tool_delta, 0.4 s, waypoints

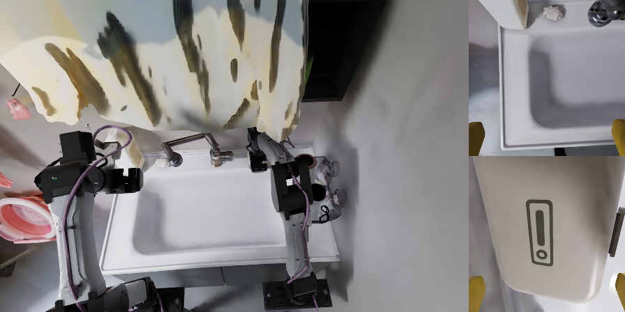R 79 934 600, -2 97 26, 11 26 -96, 94. L -324 667 350, -1 89 46, 100 -1 4, 94. Camera 985, -1 84 54, 100 1 0

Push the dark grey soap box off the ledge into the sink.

R500497519501500500500
